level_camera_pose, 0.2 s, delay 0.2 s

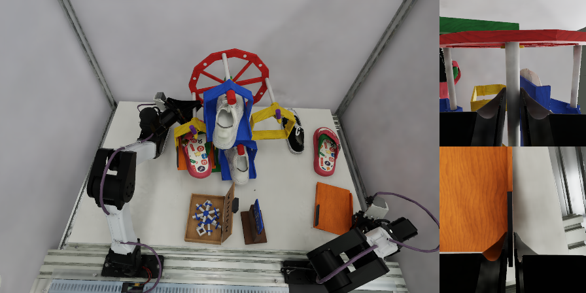R 518 901 259, 17 77 61, 96 1 -28, 5. L -68 656 640, 70 -16 69, -20 -98 -3, 14. Camera 931, 2 82 57, 100 -3 0
R630725315517577561596501472005 L483664410570484569480402497014

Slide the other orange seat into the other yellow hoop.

R627715315516577561596502473000 L485671410572488569483401500000
